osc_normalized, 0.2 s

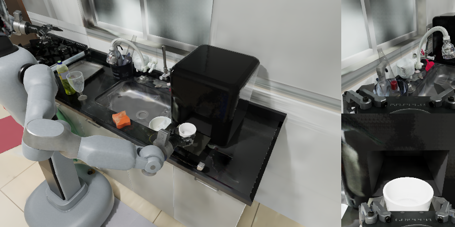R 287 -754 237, 94 -1 -34, -1 -100 0, 78. L 397 218 461, 59 -77 -26, -81 -59 -8, 102. Camera -348 -1084 989, 62 41 -67, 54 -84 -1

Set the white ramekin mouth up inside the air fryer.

[-0.005, -0.003, -0.005, 0.002, 0.004, -0.005, -0.34, 0.008, 0.024, -0.002, 0.002, 0.002, 0.005, -1.00]
